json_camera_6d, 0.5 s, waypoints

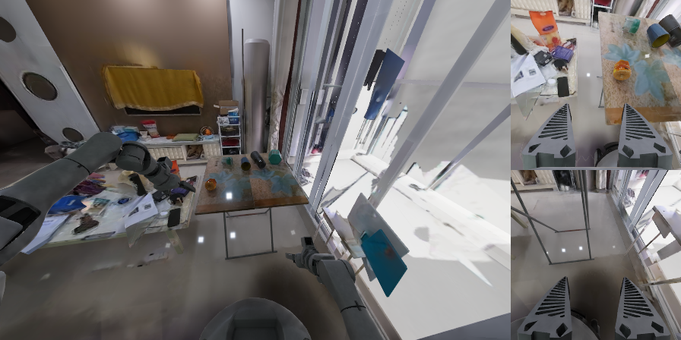R 235 471 805, -2 41 91, 100 1 2, 119. L -386 118 770, 5 50 87, 99 -15 3, 119. Base. Camera 645, 2 -83 -56
{"right": {"position": [0.235, 0.471, 0.805], "rotation": [0.002, -0.912, 0.411, 1.000, 0.010, 0.017], "gripper": 0.119}, "left": {"position": [-0.386, 0.118, 0.770], "rotation": [-0.148, -0.853, 0.500, 0.988, -0.154, 0.029], "gripper": 0.119}, "base": [0.000, 0.000, 0.000]}

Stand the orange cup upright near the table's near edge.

{"right": {"position": [0.235, 0.471, 0.805], "rotation": [0.002, -0.912, 0.410, 1.000, 0.010, 0.017], "gripper": 0.119}, "left": {"position": [-0.387, 0.118, 0.770], "rotation": [-0.138, -0.854, 0.501, 0.989, -0.147, 0.022], "gripper": 0.119}, "base": [0.024, 0.004, -0.047]}
